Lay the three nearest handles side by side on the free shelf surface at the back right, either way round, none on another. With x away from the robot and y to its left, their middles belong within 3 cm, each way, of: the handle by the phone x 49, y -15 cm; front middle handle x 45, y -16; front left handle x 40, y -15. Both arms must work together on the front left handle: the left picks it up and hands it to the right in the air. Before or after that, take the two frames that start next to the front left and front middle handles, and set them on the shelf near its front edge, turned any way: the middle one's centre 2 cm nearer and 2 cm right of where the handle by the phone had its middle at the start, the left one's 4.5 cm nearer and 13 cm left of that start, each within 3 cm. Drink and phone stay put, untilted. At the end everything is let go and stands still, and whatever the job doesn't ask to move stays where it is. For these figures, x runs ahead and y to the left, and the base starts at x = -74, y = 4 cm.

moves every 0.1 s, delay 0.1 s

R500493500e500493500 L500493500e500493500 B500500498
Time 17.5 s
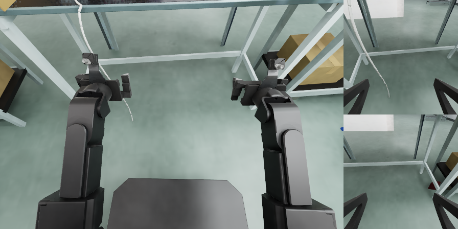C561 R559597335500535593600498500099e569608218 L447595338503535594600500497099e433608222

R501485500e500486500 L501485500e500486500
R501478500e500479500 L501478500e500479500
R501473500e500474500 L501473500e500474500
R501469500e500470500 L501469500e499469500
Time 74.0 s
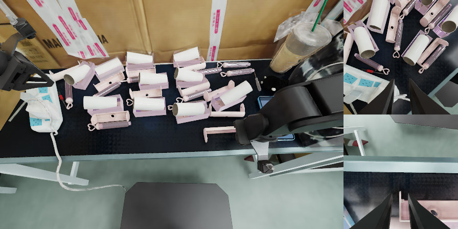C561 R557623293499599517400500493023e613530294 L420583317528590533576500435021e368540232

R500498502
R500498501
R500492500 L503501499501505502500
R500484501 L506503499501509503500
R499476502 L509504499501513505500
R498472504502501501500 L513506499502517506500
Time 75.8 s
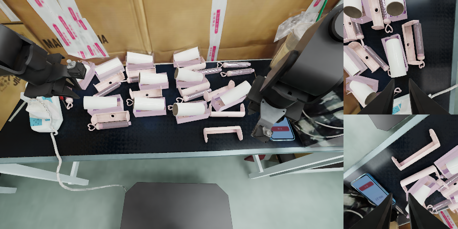C561 R555593298503599511417497555024e619511288 L437590312521596518492520402021e374546252

R506492525500520503506 L514505498501519506500
R505491525499520503500 L518507498501519506500
R505491525499519503500 L518507500501518506500
R505491525500519503500 L517506500502519506500e510494524
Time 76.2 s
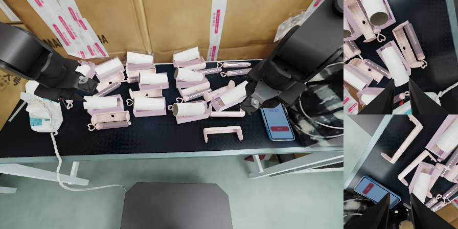C561 R555590306500600508435494576030e620508287 L442593311517598515465520409021e377545260

R505491524500520504505 L515506501502519506500e509491523
R505491524500520504505 L515504497501519506500
R505491524499520503505 L518506498502519506500
R505491524499519503500 L519506497502520505500
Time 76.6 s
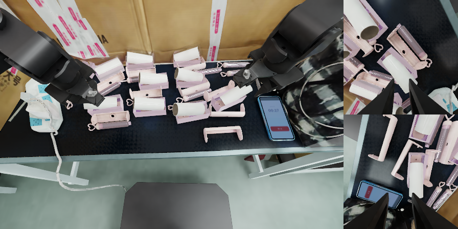C561 R556587314496600506458493591035e620506286 L447596311511598514441517421021e381544268

R505491525500518503500e503500498 L519504498502520505500e514498523
R504491524500519503500e503502498 L518504498502520506500e514490524
R502490524500520505505 L518502497502520506500
R503492522499519505505 L519503496502520506500
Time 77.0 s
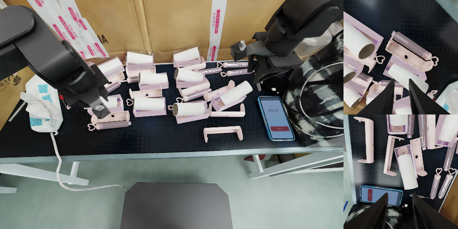C561 R556584323493600506484493598037e620505286 L452598311505599515421513440021e387543277

R504492522499519504505 L519503494501521506500
R503492523499519504500 L518503494502522506500
R502492520499515504500 L519504492501522506500
R501492516500511503500 L519504491500522506500e522478526
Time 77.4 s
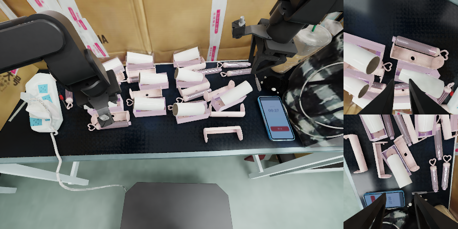C561 R557582330489599506511495599042e620505285 L457601311500599517407507464021e392535286

R500494510501506502500 L516502493501518505500e521474524
R498496504 L511501494501515505500
R499497503 L506502495500508503500
R499497502 L504501496499503501500
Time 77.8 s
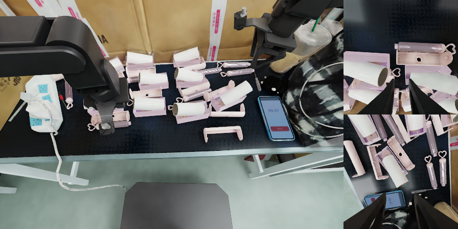C561 R558581333488599507518495598042e621505285 L462602309497598519401500484021e399528293

R499497502 L503500496e503496503
R499497502 L502500498
R499498502
L502499500
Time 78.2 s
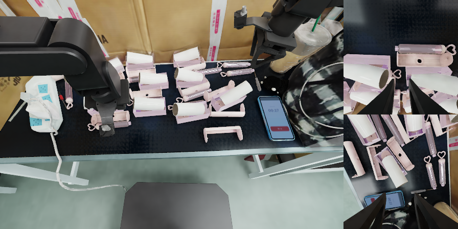C561 R557580333488599507518495598042e621505285 L462602308497598518401500485021e400527294

L502499500
L502499500
hold
hold
